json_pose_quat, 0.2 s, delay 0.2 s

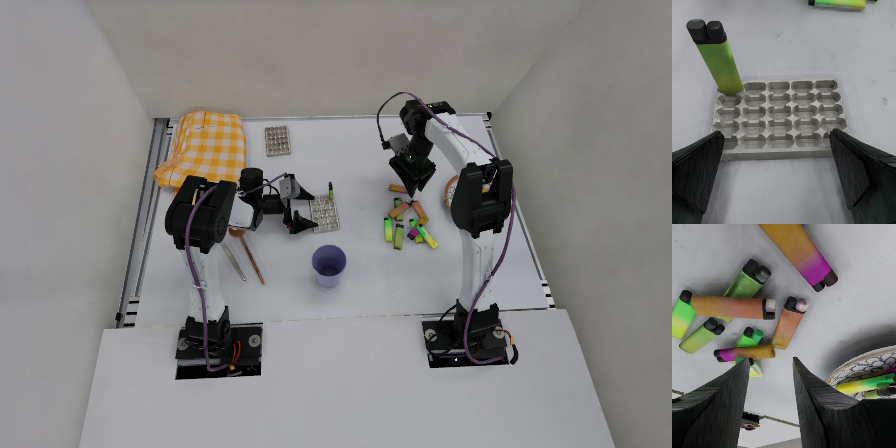R 391 -218 83, -5 8 -100, 58 -81 -9, 34. L 364 74 27, 11 -98 -18, -99 -11 0, 90. Camera -153 38 917, 47 -3 -88, -4 -100 2
{"right": {"position": [0.391, -0.218, 0.083], "rotation": [0.045, -0.951, -0.304, 0.010], "gripper": 0.034}, "left": {"position": [0.364, 0.074, 0.027], "rotation": [0.427, 0.571, -0.512, 0.478], "gripper": 0.090}}

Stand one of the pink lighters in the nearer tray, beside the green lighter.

{"right": {"position": [0.392, -0.222, 0.088], "rotation": [0.034, -0.980, 0.195, 0.031], "gripper": 0.036}, "left": {"position": [0.360, 0.076, 0.017], "rotation": [0.426, 0.583, -0.509, 0.468]}}
